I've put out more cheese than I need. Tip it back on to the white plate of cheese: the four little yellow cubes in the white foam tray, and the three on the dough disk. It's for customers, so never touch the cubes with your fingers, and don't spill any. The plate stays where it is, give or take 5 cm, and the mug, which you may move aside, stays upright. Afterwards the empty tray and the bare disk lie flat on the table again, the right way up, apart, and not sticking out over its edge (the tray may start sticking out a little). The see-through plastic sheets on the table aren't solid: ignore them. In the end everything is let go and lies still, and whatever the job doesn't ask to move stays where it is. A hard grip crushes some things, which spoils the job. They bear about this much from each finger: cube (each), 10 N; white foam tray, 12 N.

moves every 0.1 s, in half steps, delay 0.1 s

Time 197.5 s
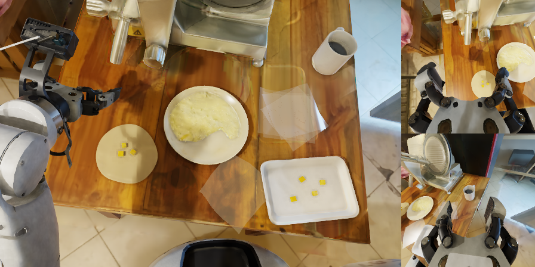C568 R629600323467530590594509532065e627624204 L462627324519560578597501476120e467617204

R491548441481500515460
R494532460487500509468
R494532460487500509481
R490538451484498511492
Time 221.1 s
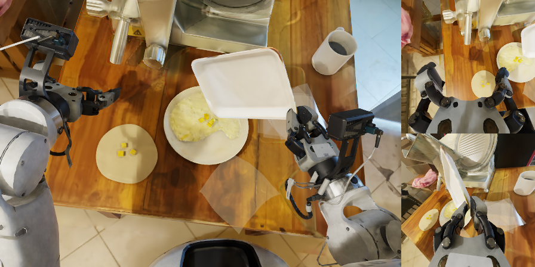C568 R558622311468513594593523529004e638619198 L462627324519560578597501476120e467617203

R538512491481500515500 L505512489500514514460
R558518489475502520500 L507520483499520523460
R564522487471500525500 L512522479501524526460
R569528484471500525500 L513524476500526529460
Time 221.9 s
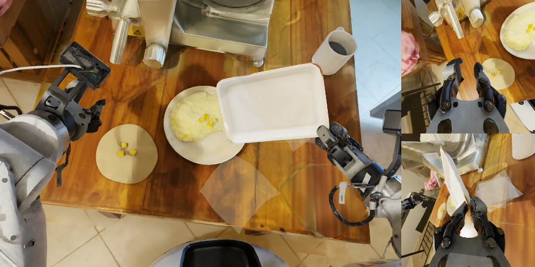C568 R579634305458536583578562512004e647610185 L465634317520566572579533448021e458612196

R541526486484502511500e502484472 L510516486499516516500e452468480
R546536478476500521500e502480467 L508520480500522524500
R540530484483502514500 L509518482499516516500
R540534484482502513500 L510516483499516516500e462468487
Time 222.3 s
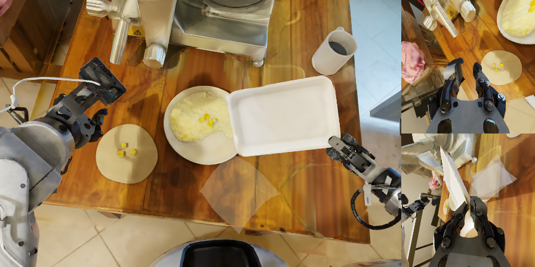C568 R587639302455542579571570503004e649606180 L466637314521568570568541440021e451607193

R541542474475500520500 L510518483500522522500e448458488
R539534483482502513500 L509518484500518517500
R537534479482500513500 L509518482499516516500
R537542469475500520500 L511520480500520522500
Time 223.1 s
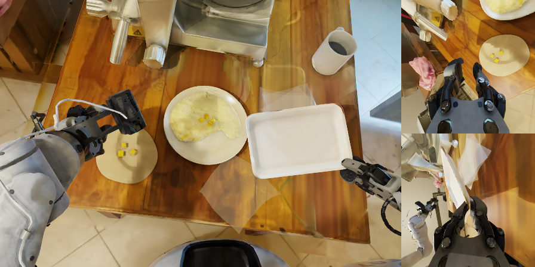C568 R599653291441550564550584480004e651602176 L468643309518573566537557427021e438595191

R529538475484502511500 L510514483499516516500
R523536470480500516500 L507516483500518517500e471466508
R527540469480500514500 L510516483499518516500e471464508
R521532478485500510500 L507518483498516518500
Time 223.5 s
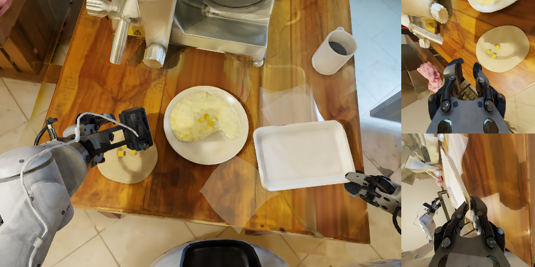C568 R603660286437552558541586469004e651601176 L470645307517575564522560424021e434590192

R515528483488500508500 L509516484500516517500
R513522486492500506500e493506500 L511514485500516514500
R509514492495500506500e493506500 L508512487500512510500
R505512497 L508510490498510508500
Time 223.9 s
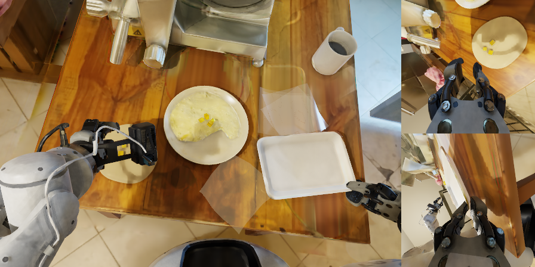C568 R606665283434552554537585463004e651601176 L471647304516576563508562422021e431586193

R503512501 L506510491500510510500
R500514500 L508508490500510510500e485480510
R500514500 L508508490500510510500e486480512
R500514500 L506508491501510512500
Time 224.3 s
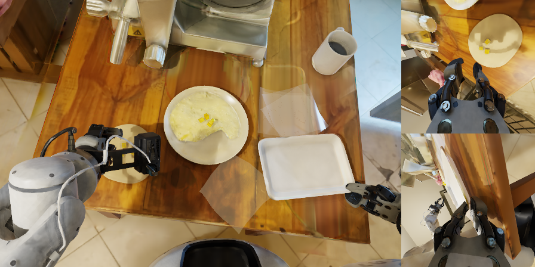C568 R606668282434552554536585462004e651602176 L472649302514578561498562422021e429584194

R498510501 L505506497500508507500
R498504501 L504502499
hold
hold
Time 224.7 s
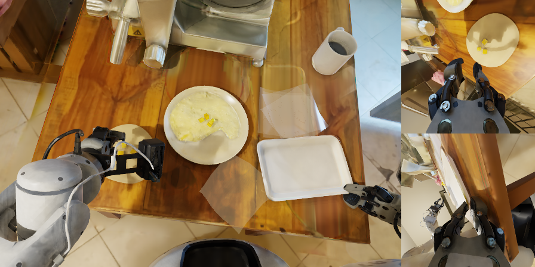C568 R606669282434552554536585462004e650603177 L472650302514578561494562422021e428583195

hold
R498498501500500500512 L509514523499500503500
R500496500500500500512 L518526551499500506500
R500496500500500500509 L517516542
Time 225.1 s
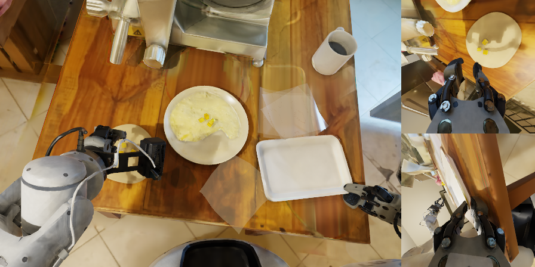C568 R606669282434552554536585462014e651603177 L473653306512579560492561421021e430586199

R505494497 L518514544
R510490490 L519526552499500503500e520536554
R514488488 L525530561498500504500e524538566
R517484483 L524530563499500506500
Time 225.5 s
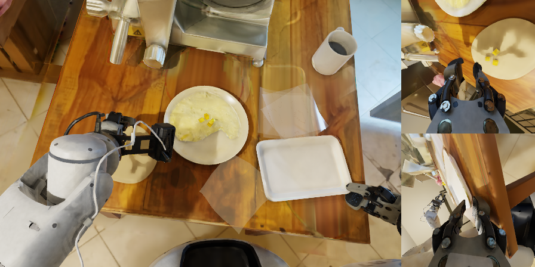C568 R608667281434552554536585462015e651601175 L477658315510579560491561421021e434595208

R522480480 L524534563
R519484482 L521530551499500503500
R520468484 L513532533e514508541
R519454482 L508536522e506500530
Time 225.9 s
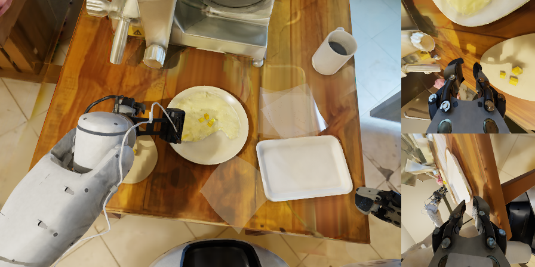C568 R612663278434552554536586462015e652598172 L481664325508580560490561421021e440600217

R515464487 L502530510
R508470490 L501516504
R504470492 L501508502
R505470494 L501508502
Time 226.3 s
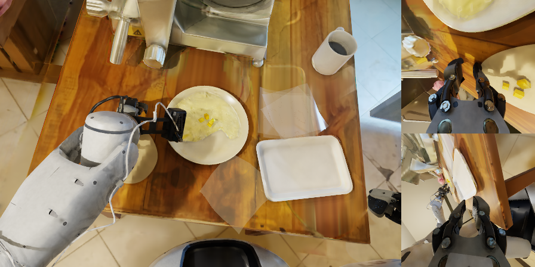C568 R614656276434552554536585463015e653594169 L481668326508580560489560421021e440600220

R505476494 L503508501
R504480495 L503506501e494494509
R502482496 L503504501e494492509
R502484496 L499506498
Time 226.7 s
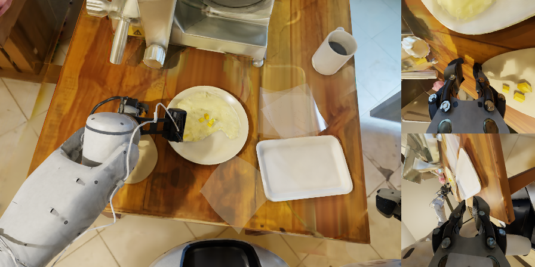C568 R615652276434552554536585463015e653592168 L481669327508580560490561421020e440600221

R502486496 L499508498
R499486496 L499508498
R499488496 L499508496
R501492497 L499508496
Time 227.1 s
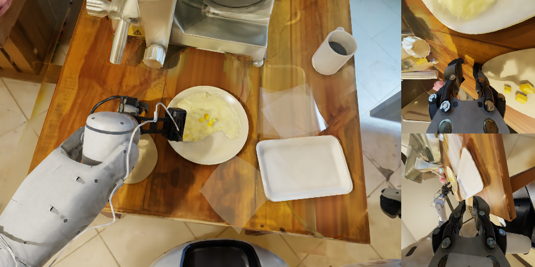C568 R615649275434552554536585463015e653591167 L481669327508579560490561421020e440599222

L499508496
L501508494
L501508494
L501508494
L501508494
L501508494
L501508494
L501508494
L501508494
L501508494
L501508494
L501508494
L499510484
L497514475
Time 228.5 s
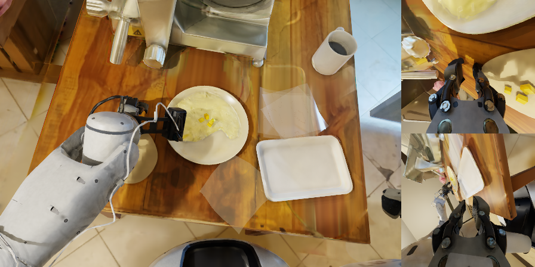C568 R615649275434552554536585462015e653590167 L481669327508579561490561422019e439599221

L496514466
L497512463
L497512461
L498512462
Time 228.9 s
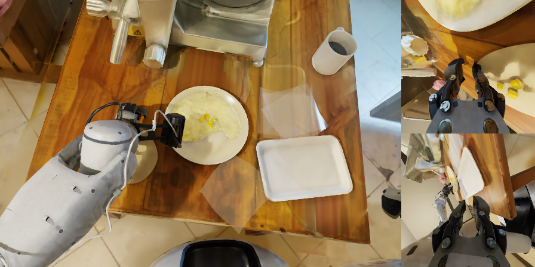C568 R615649275434552554536585462015e653590167 L480669323508579561490562422018e438598218

L498512462
L498512462
L498512462
L497512461
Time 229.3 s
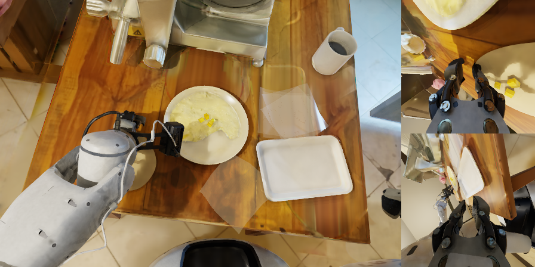C568 R615649275434552554536585462015e653590167 L480669318508578561490562422018e436596215

L497512461
L497512461
L498512462
L498512462
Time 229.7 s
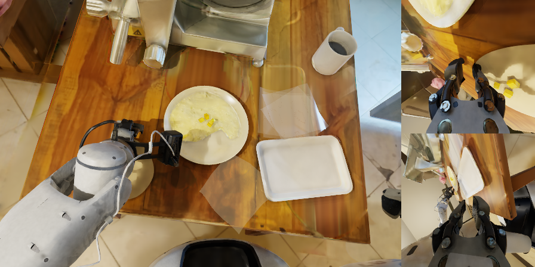C568 R615649275434552554536585462015e653590167 L479669313508578562490562422018e434594211

L497512461
L497512461
L497512461
L499512460
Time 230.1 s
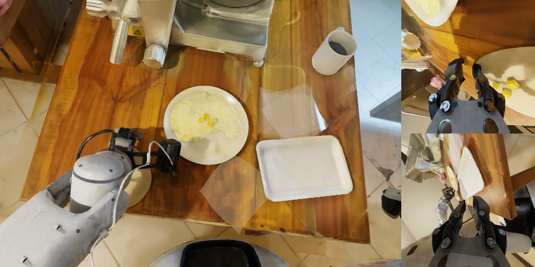C568 R615649275434552554536585462015e653590167 L478669309508578562490562422018e432591208

L499512460
L499512460
L498512462
L498512462
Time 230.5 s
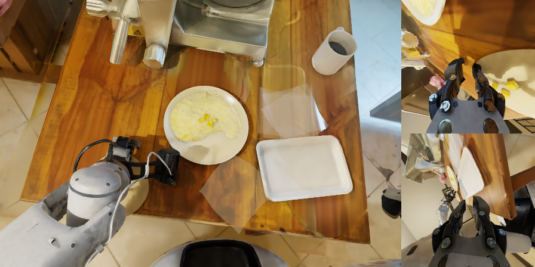C568 R615649275434552554536585462015e653590167 L478669304508578562490562422018e430589206

L497512461
L498512458
L498496470
L502480482
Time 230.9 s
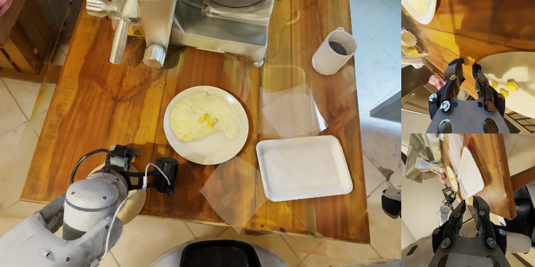C568 R615649275434552554536585462015e653590167 L477669298508579561490561422018e428585204

L501462484
L500448486
L496440469504504499500
L494432456506508498500
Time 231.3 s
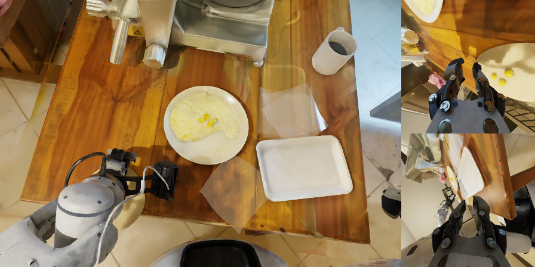C568 R615649275434552554536585462015e653590167 L476661294509579560490561421019e424573205

L491434441504512499500
L489436435507516500500
L495466455503512501500
L502494474497508502500
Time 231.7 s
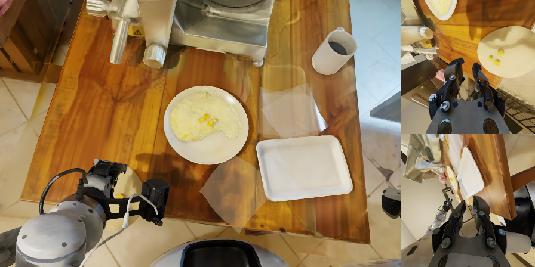C568 R615649275434552554536585462015e653590167 L474649284513576563484565425019e418549211

L505500494
L504498499
L504500499
L504498499
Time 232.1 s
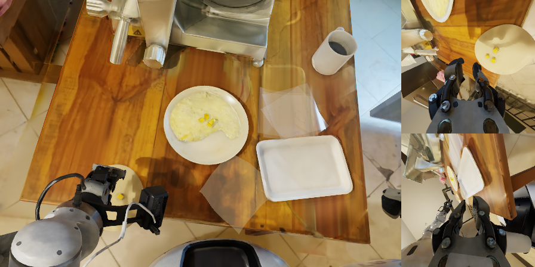C568 R615649275434552554536585462015e653590167 L474649284514577563484564425019e418544214

L504498499
hold
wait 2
L494506485509506496500
L488514469519512492500
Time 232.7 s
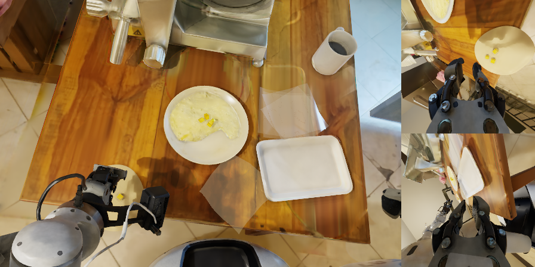C568 R615649275434552554536585462015e653590167 L475648284517573566484568429019e419544214

L475532442520516491500
L472536434523516487500
L468540430524518486500
L467538431527518486500
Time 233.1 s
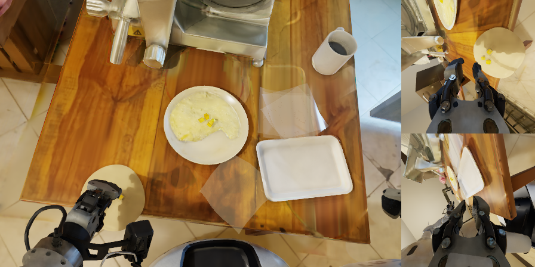C568 R615649275434552554536585462015e653590167 L472652274534556576484582446019e419546213

L465538432525516487500
L467538435525516487500
L470536438528516488500
L467536442528516488500
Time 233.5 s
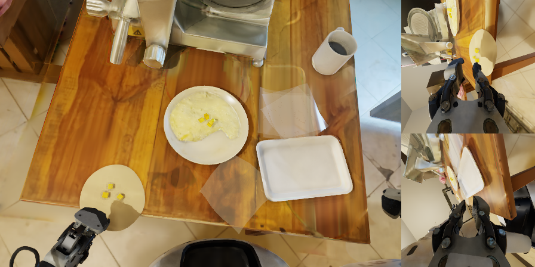C568 R615649275434552554536585462015e653590167 L468657262549535580488593467019e421559199

L474536459526514489500
L467532474528510491500e605622340
L468536486526506492500e613628390
L477536499523506491500e613632441
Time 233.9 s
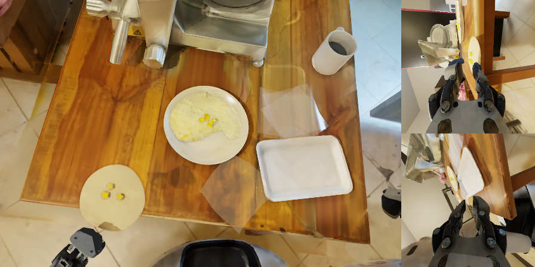C568 R615649275434552554536585462015e653590167 L467663255562518577493598483019e434579179

L486536512523506491500e604628489
L489532520523506491500
L497524527517504493500
L504518531511502495500
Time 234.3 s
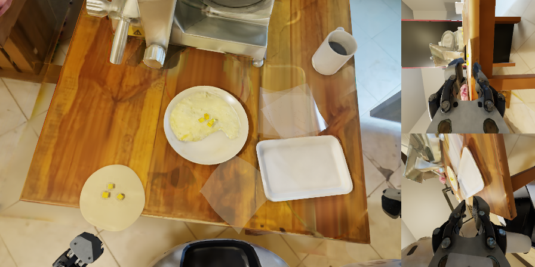C568 R615649275434552554536585462015e653590167 L467669256567503574499600497019e450599176

L513508530506500498500
L515502529
L516498523
L512498514
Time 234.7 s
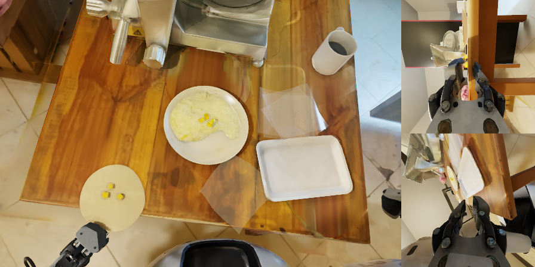C568 R615649275434552554536585462015e653590167 L469671260567501574499600499019e454604180

L511498512e516512501
L511500512e517512500
L507496517
L509496516
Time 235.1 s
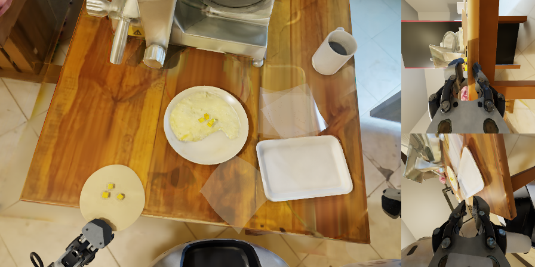C568 R615649275434552554536585462015e653590167 L471671262567501574500600499019e456605180

L510498515
L509498513
L507498510
L503498505
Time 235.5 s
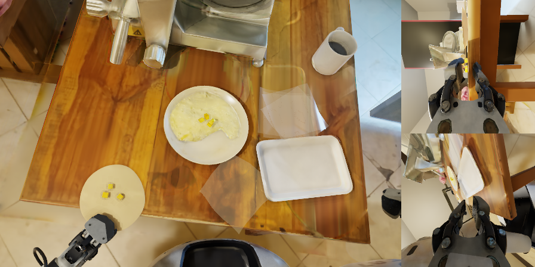C568 R615649275434552554536585462015e653590167 L472671264567501574499600499019e456605180

hold
Le508506502
Le508506502
L501500504
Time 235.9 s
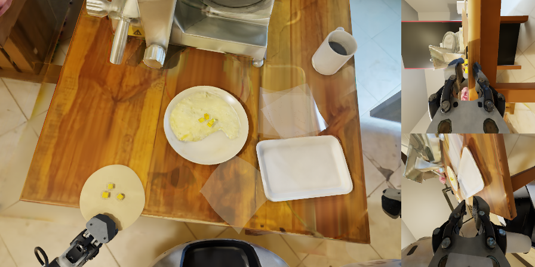C568 R615649275434552554536585462015e653590167 L473670264567501574500600499019e457606180

hold
hold
hold
hold
hold
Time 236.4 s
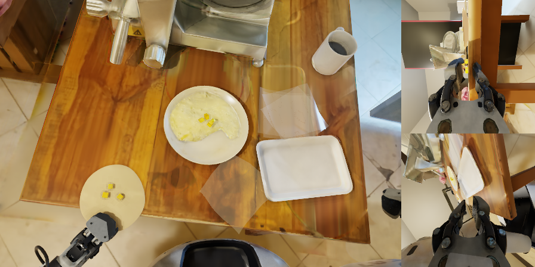C568 R615649275434552554536585462015e653590167 L473670264567500574500600500019e457606180

hold
hold
L500500500500500500481
L500500500500500500481
L500500500500500500490
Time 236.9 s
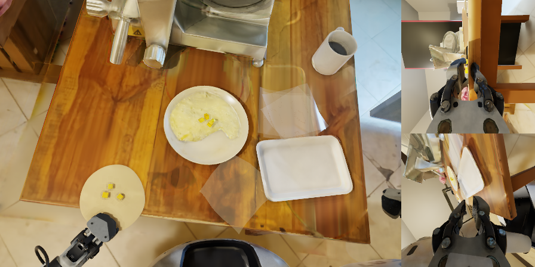C568 R615649275434552554536585462015e653590167 L473670264567500574500600500002e457606180

hold
hold
hold
hold
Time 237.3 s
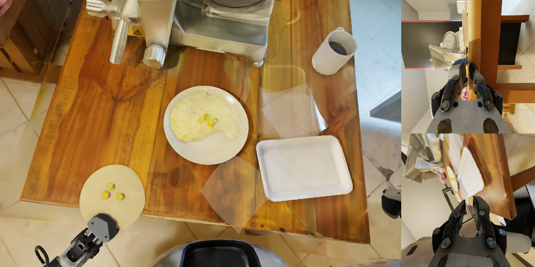C568 R615649275434552554536585462015e653590167 L473670264567500574500600500002e457606179

hold
L500490500
L500478500
L499456498
L499442496
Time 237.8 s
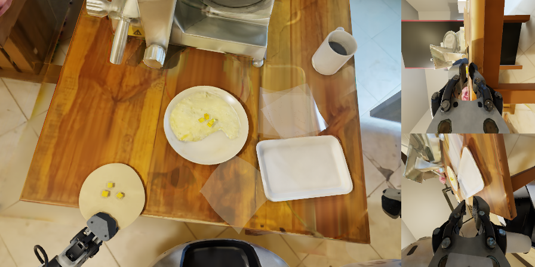C568 R615649275434552554536585462015e653590167 L473666265567500574500600499002e457604177

L499460496
L502486496e506496488
Le509504499
hold
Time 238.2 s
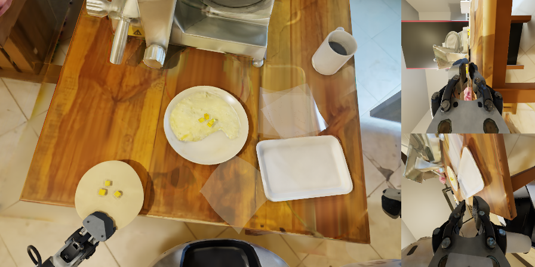C568 R615649275434552554536585462015e653590167 L473662264567501574500600499002e456601173

hold
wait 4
L517494517498504504499
L534488535493508507499
L547480547492512510499
